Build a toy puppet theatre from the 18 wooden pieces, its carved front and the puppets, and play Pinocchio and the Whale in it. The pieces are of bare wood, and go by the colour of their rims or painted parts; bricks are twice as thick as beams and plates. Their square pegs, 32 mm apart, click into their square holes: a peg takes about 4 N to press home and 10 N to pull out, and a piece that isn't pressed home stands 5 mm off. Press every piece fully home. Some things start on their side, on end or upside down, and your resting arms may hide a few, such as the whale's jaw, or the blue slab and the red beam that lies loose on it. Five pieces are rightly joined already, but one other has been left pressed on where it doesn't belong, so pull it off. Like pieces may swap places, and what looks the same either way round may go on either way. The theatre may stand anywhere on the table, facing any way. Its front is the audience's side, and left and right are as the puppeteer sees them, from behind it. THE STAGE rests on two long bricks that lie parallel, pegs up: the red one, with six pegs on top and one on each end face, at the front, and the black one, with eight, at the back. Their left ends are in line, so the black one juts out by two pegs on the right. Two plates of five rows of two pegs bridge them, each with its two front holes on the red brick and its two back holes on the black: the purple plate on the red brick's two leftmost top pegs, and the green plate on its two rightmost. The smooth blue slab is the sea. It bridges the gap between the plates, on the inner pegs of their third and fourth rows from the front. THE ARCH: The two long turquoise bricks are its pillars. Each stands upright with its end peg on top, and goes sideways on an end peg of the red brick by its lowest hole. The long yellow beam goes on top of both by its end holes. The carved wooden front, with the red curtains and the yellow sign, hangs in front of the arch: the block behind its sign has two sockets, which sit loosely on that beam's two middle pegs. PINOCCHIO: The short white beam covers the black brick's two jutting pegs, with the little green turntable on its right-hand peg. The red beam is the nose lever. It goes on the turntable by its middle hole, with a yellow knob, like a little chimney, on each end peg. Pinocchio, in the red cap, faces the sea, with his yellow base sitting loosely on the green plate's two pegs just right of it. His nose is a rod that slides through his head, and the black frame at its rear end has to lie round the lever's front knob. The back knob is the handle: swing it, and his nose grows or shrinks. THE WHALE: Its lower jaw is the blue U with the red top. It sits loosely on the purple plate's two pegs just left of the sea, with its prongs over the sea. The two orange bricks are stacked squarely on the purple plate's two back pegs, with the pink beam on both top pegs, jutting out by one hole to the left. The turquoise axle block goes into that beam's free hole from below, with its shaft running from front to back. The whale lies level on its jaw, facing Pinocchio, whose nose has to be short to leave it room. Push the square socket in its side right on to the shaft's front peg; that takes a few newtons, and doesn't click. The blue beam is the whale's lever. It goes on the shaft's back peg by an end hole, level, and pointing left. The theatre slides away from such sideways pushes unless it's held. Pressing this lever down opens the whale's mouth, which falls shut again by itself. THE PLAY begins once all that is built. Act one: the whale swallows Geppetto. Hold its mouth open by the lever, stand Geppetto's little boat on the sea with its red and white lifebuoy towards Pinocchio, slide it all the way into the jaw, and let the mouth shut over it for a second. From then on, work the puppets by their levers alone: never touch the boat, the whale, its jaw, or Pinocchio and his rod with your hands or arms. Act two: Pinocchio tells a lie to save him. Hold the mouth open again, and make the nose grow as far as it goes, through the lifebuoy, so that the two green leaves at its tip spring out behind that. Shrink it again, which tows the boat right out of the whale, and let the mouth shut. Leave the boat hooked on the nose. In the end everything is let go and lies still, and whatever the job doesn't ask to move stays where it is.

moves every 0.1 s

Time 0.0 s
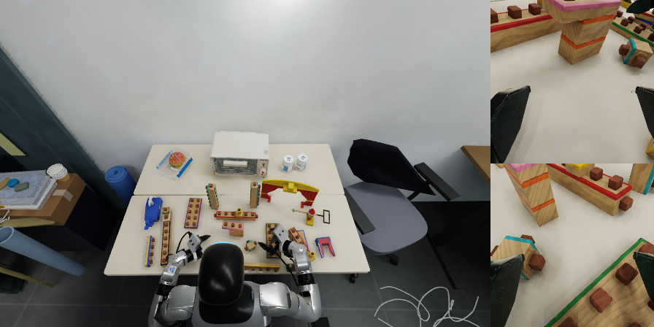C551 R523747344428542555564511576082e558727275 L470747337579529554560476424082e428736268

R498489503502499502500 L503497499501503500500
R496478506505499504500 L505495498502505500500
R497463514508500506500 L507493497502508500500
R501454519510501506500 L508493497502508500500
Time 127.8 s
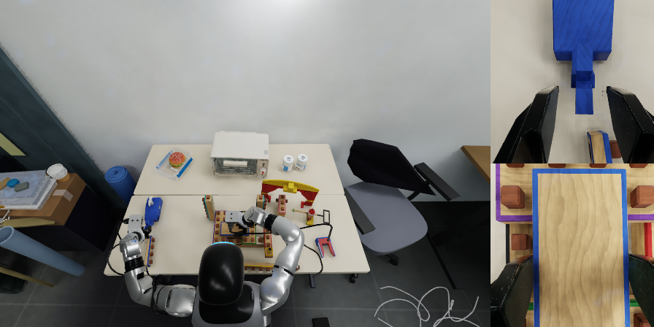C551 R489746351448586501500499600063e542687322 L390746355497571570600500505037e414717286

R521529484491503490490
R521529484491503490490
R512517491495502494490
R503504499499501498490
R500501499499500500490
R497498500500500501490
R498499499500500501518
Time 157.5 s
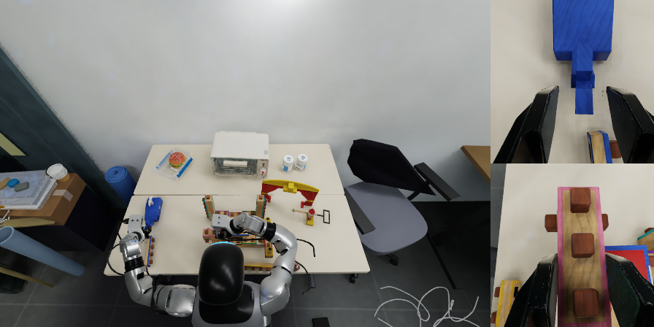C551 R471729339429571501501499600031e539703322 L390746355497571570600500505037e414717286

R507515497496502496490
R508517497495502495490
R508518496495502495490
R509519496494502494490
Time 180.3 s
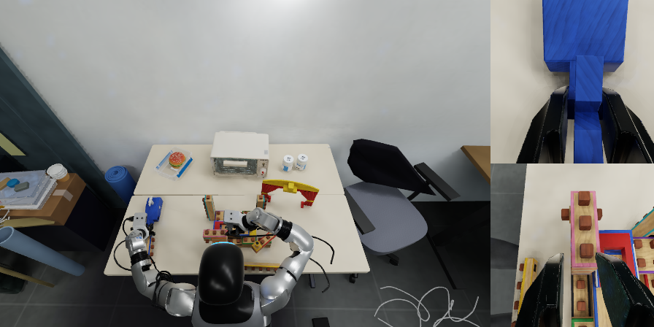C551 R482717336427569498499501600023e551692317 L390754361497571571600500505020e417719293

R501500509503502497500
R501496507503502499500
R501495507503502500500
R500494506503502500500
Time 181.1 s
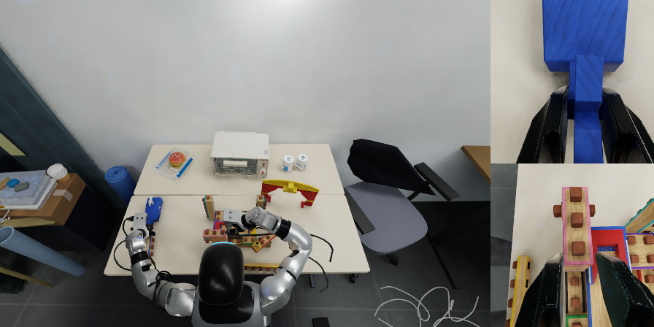C551 R482717338429570501501499600023e550691318 L390754361497571571600500504020e417719292

hold
hold
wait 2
R496508501 L500492500
R491517502 L500483500
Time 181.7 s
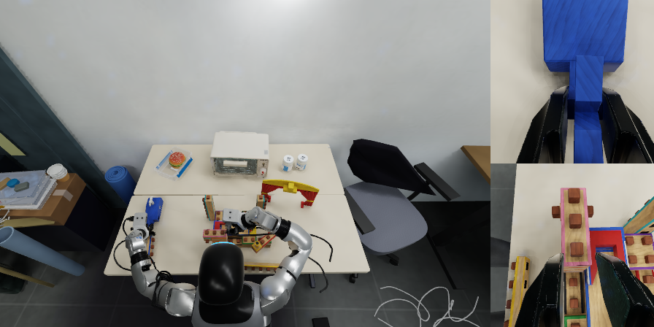C551 R481717339429570502501498600023e549692318 L390753361497571570600500504020e416718292

R489521501 L501474496
R489521500 L503468494502501500490
R492516500 L512460487505508499490
R493513499 L518455479507515498490
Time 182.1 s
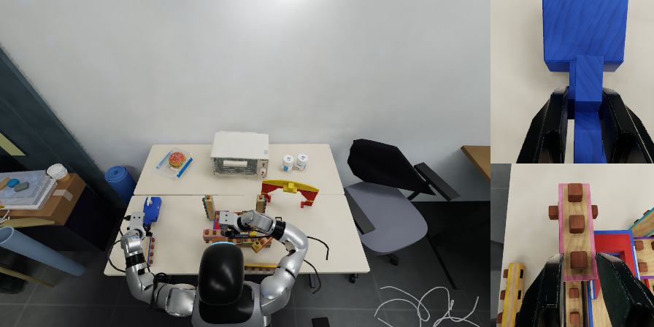C551 R478723339429570502501498600023e547696319 L392745356500572569600501499020e413715287

R496509500 L530450475510526497490
R497507499 L539445475513534496490
R498505499499499500476 L543447479515539495490
R499504498499499500476 L544449482516540494490
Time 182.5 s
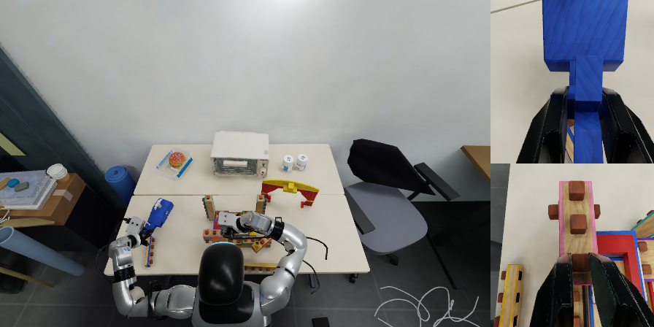C551 R477725339429570501501499600013e546696319 L405730346531564570592498460020e410710277

R499503499500500500488 L544457486516540492490
R499503499500500500488 L545464486514540491490
R499503500500500500488 L544472491512537490490
R499503500 L545480494509535489490
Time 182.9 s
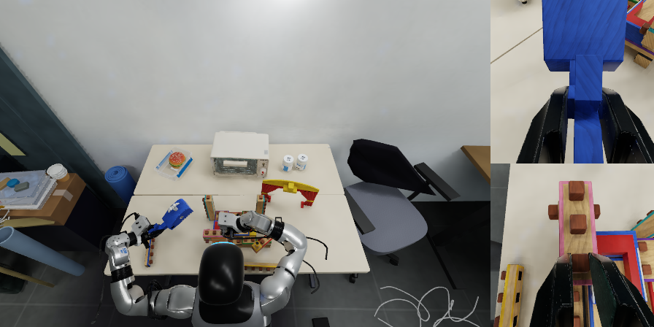C551 R477725339429570501501499600013e546696319 L422719342568549554562500422020e410709278

R501506499498500499490 L543489500506529489490e501493517
R503510498497501497490 L541495504504525490490e502494519
R505514497496501496490 L542502511502521492490
R507517496495502495490 L545506517502519493490
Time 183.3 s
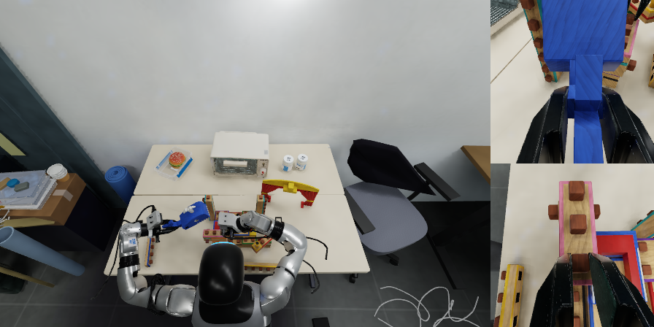C551 R477725339429570501500499600013e546696319 L438717344586540531534501406020e411708287

R509520495494502494490 L540514519499515498490
R510522495493502493490 L533519521498510503490
R510521495494502493490 L525521521497507508490
R510521495494502493490 L522520520497506511490e513493526
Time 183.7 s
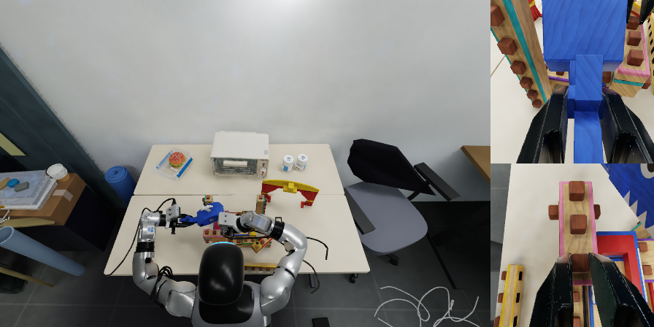C551 R477725339428570501500499600013e546696319 L451723351588544516518500402020e416711298

R509521495494502493490 L515519516498506514490e511488523
R509520495494502493490 L511518513498506515490
R509520495494502493490 L508516510499507515490
R509520495494502493490 L506513508499508515490
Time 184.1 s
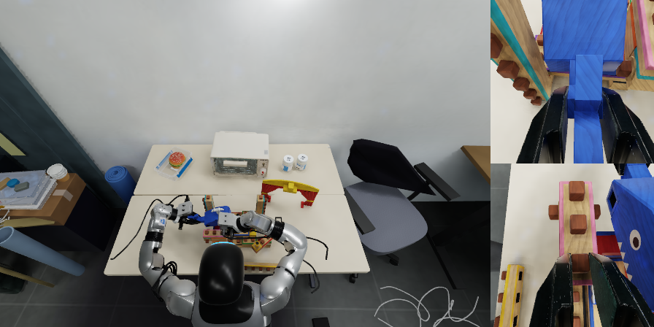C551 R477725339428570501500499600013e546696319 L455730354579561506508499400020e420708305

R509520495494503493490 L502508505500507513490
R509521495494503493490 L500504504500505510490
R509520495494502493490 L500500504501502505490e502490504
R509520495495502493490 L501497504e500492502
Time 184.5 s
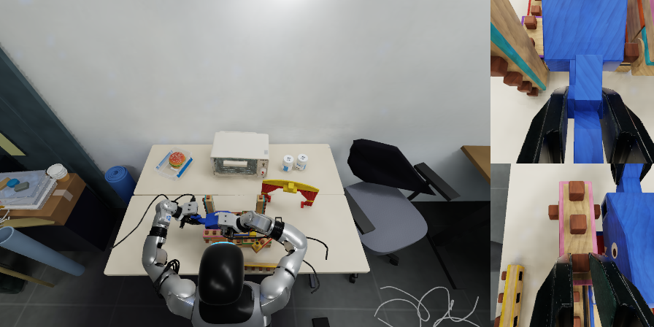C551 R477725339429570501501499600013e546696319 L455734354570571499501498400020e422706309

R509520495495502493490 L503494504502499497490
R509520495495502493490 L504493504502499496490
R509520496494502493490 L503492504502499497490
R509520496494502493490 L503492504502499497490
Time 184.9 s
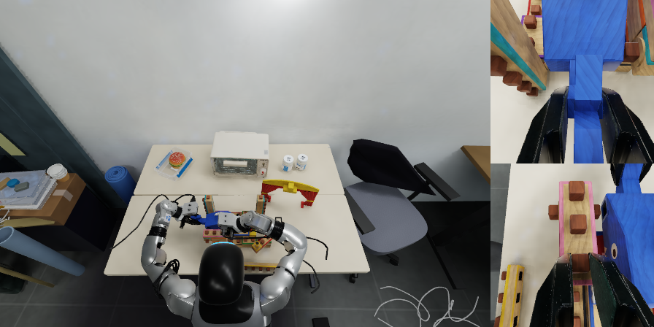C551 R477725339429570501500499600013e546696319 L455734355571571500501498400020e422705308

R509521495494502493490 L502493504
R509520495495502494490 L502495503
R509520495495502494490 L501497502
R509520495495502493490 L501498501
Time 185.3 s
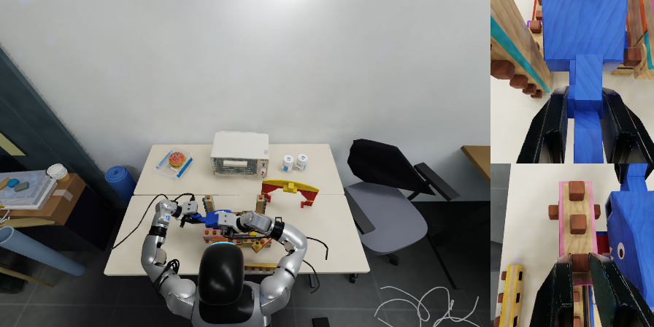C551 R477725339428570501500499600013e546696319 L455732355572569501502499400020e422705309

R510520496494503493490
R510520496494503493490
R509520496494502493490
R509520495494502493490
R509520495494502493490 L500502499
R509520495495502493490 L500503498
R509520495495502493490 L500505497500501501490
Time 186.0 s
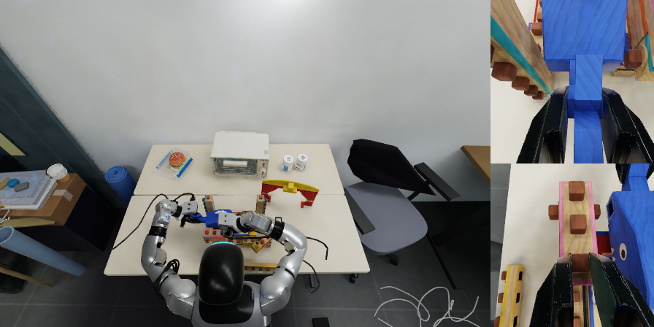C551 R477725339429570501500499600013e546696319 L456732355572569501502500400020e422705308

R509520495495502493490 L500506495
R510520496494503493490 L499507495500501502490
R510520496494503493490 L499507495e495495495
R509520496494502493490 L499505496e495493496
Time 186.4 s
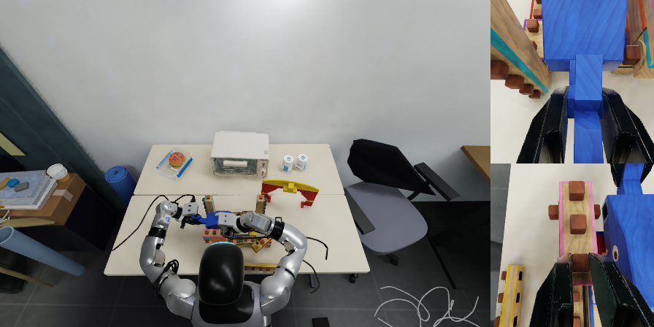C551 R477725339429570501500499600013e546696319 L455734355571570502502500400020e421705307

R509520495494502493490 L500504495
R509520495494502493490 L502503495
R509520495495502493490 L500501496
R509520495495502493490 L499502497
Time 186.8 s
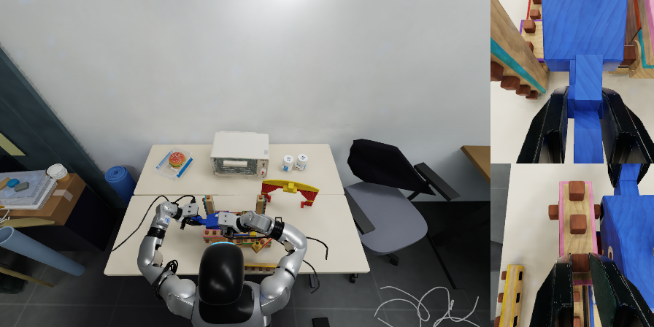C551 R477725339429570501500499600013e546696319 L456734354571570501501501400020e420703307

R509520495495502493490 L499503497
R509520496494503494490 L499503498
R510520496494503494490 L499503498
R509520496494503493490 L499503499
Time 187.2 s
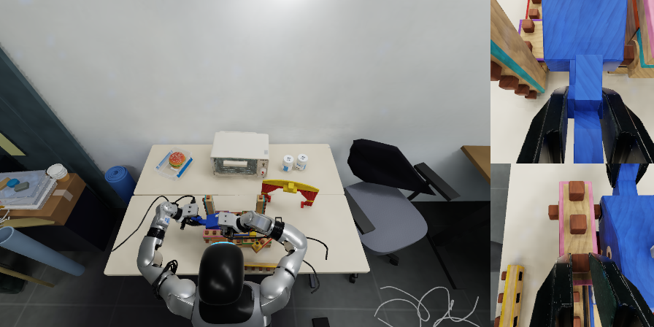C551 R477725339428570501501499600013e546697319 L456734353571570501501500400020e420703306

R509520495494502493490 L499502499
R509520495494502493490
R509520495495502493490
R509520495495502493490
R509520496495502493490
R510520497495503493490 L499500499
R510520497495503493490 L500501499
R510520497495503493490 L500500499499501501490
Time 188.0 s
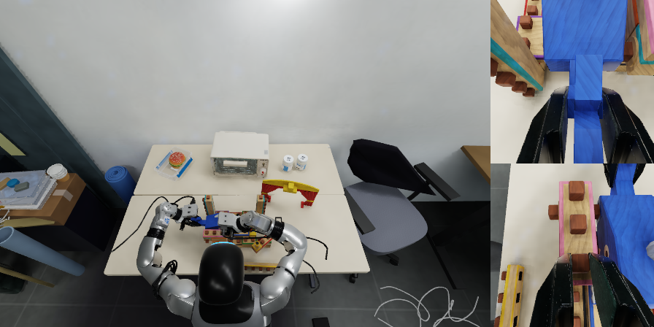C551 R477725339429570501501499600013e546697319 L455734353571570501501500400020e420703306

R510520498495503493490 L501500499
R510520498495503493490
R510520499496503493490 L500501498
R511520499496504493490 L501501495500501500490e497493498
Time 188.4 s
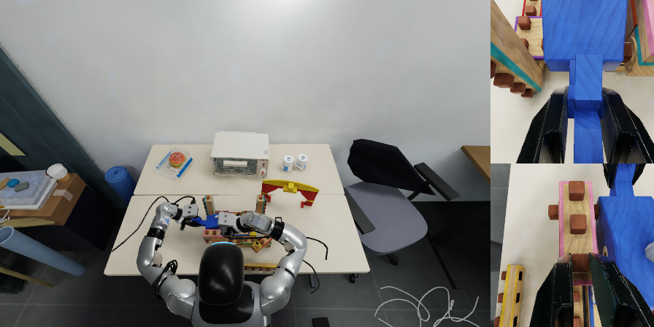C551 R477725339429570501500499600013e546697319 L456734353571571500501500400020e420703306

R511519501496504493490 L501501494499502500490e497492497
R511519502497505493490 L502502492498503499490
R512519504497505493490 L502503490497504499490
R512519505498506493490 L502503491498503500490
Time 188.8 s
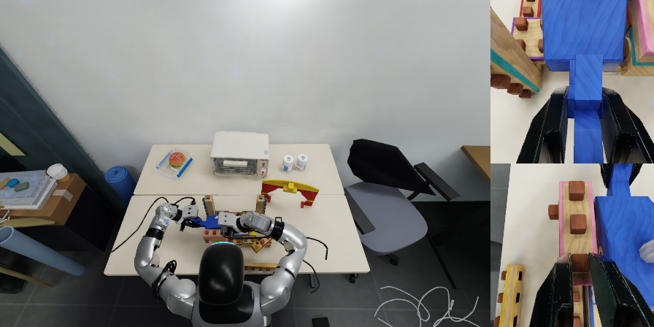C551 R477725339429570501500499600013e546697319 L456734352571571500500500400020e418701305

R512519505498506493490 L502503489497503500490
R512518506498506493490 L502503488497503500490
R512519506498506493490 L502503490497502500490
R513519506498506493490 L502503491497503500490
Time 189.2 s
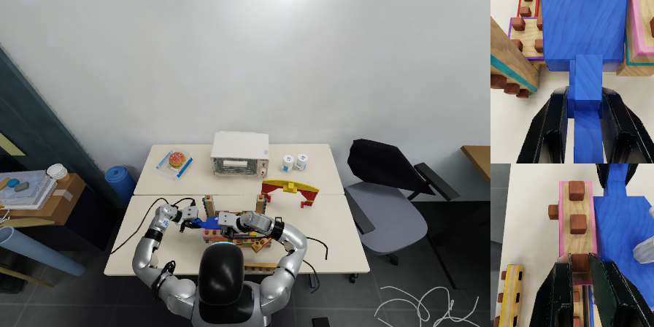C551 R477725339429570501500499600013e546697319 L456734351570571501500501400020e418701304

R512518506498506493490 L502503492496503500490
R512518506498506493490 L502503492496504499490
R513519506498506493490 L502503492496503499490
R512519506498506493490 L502503492496503499490
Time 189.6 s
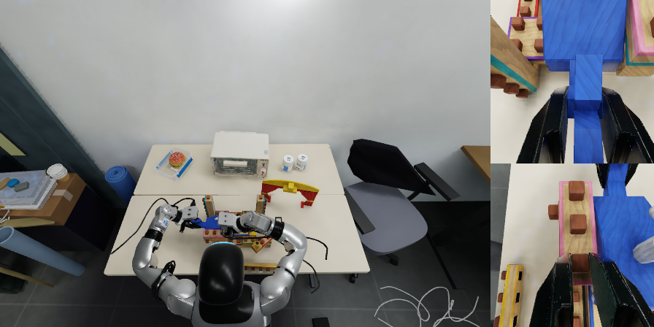C551 R477725339429570501500499600013e546697319 L456734350570571501501500400020e418701304

R512519506498506493490 L502503492497504500490
R512519506498506493490 L502503492497504500490
R511520500496504493490 L500501497499501500490
R509520494494502493490 L499499502500499500490
R509520494494502493490 L500499501500500500517
R509520495494502493490 L500500500500500500517
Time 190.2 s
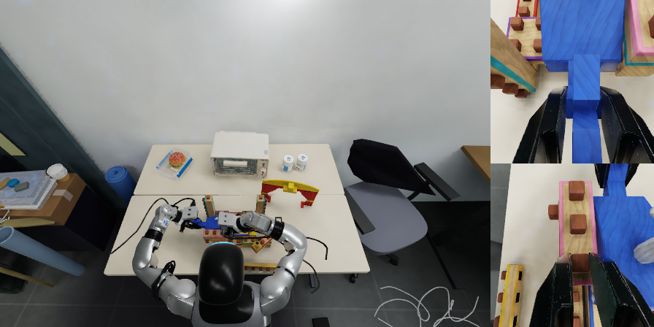C551 R477725339429570501500499600013e546697319 L456734350571571500500500400028e418701304

R509520495494502494490 L500500501500500500512
R509520495494503494490
R509520495494503493490
R509520495494502493490
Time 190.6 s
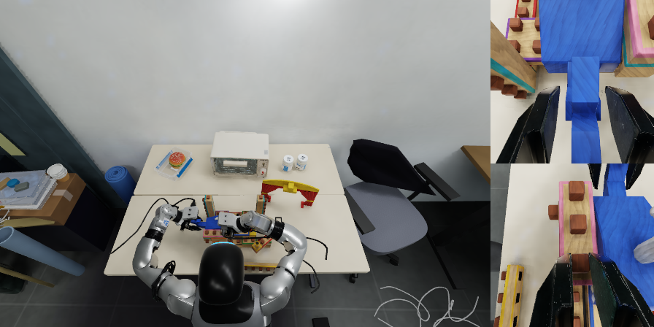C551 R477725339428570501500499600013e546697319 L456734350571571500500500400035e418701304

R509520495494502493490
R509520495494502493490 L495492501
R509520495494502493490 L491485501
R509520495494502493490 L488480500
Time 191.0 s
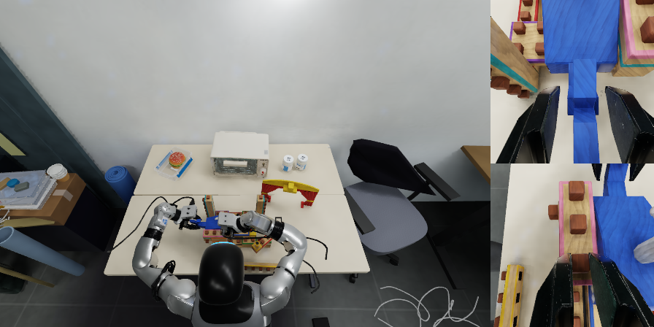C551 R477725339429570501500499600013e546697319 L455731350571571499499500400035e417699304

R509520495494502493490 L486480500
R509520495494502493490 L482482500501492500500
R509520495494502493490 L478484501503485500500
R509520495494502493490 L473487498502480501500
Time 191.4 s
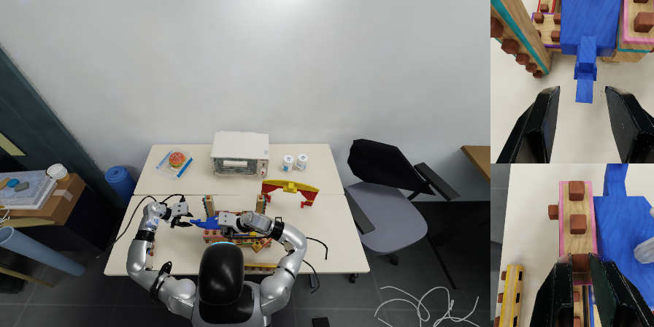C551 R477725339429570501500499600013e546697319 L446724351569572510512503401035e415695300

R509520495494502493490 L475492495500480502500
R509520495494502493490 L469496492496475503509
R509520495494502493490 L466499491494471502509
R509520495494502493490 L466503491491467499505
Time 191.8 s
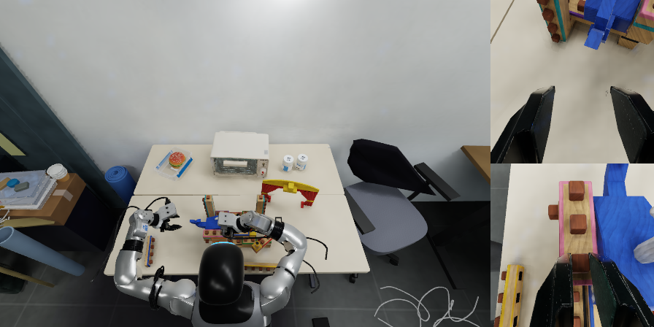C551 R477725339429570501500499600013e546697319 L434722349559575529543502410043e412690290

R509520495495502493490 L468505491490464496500
R509520495495502493490 L470508491489462495500
R509520495494502493490 L471510491488462495500
R510520496494503494490 L470515490487462496500
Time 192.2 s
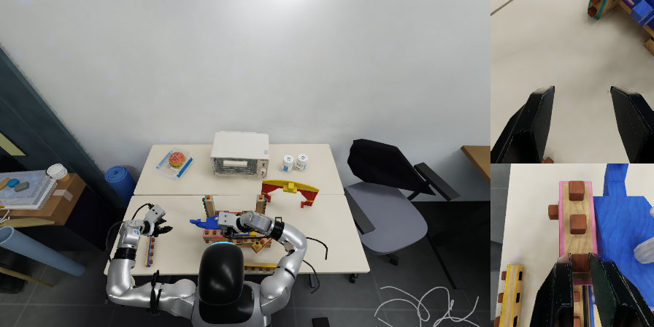C551 R477725339429570501500499600013e546697319 L423724347545577545577491437043e411686283

R509520496494502493490 L467519488485461498500
R509520495494502493490 L464526484483462502500
R510520495495502493490 L462530480481463505500
R509520495495502493490 L461534477481466508500
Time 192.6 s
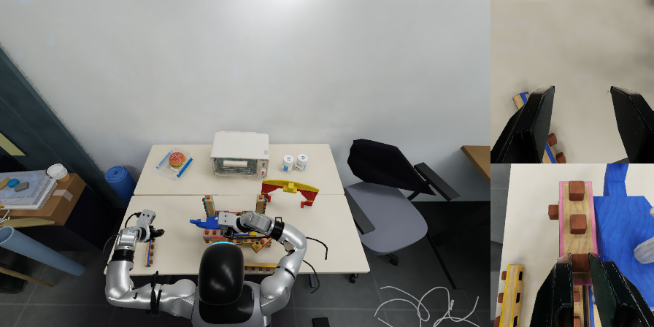C551 R477725339429570501500499600013e546697319 L411731342522586546597487478043e411685282

R509520495495502493490 L462537475481470509500
R510520496494503494490 L469537477482476509500
R509520496494503494490 L472534479484479508500
R509520496494502493490 L478526481487484507500
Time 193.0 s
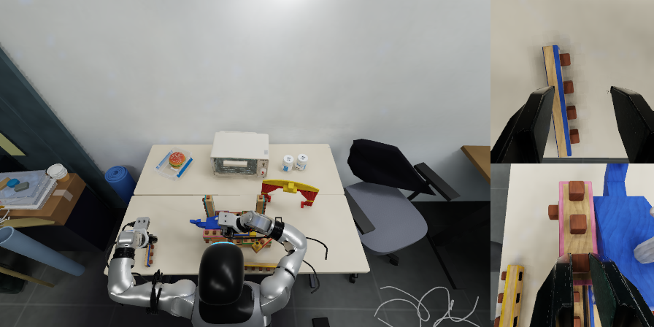C551 R477725339428570501501499600013e546697319 L401742337502594533600495507043e411688284

R510520495495502493490 L482521483490487505500
R510520495495502493490 L489513488494492503500
R509520495495502493490 L493508492496496501500
R509520496494503493490 L496504494497498501500
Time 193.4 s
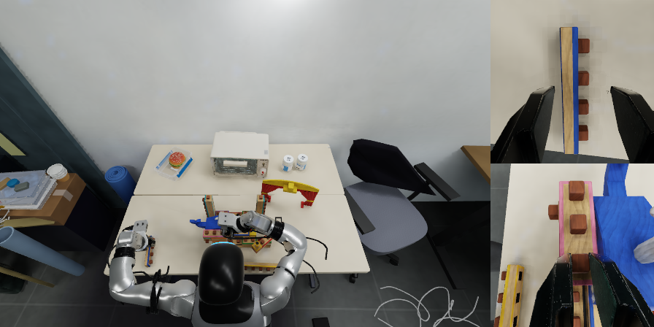C551 R477725339429570501500499600013e546697319 L399746334497596528599498515043e411689285

R510520496494503493490 L495503494498498501500
R510520495494502493490 L495503494
R509520495494502493490 L496503495
R509520495494502493490 L498503496
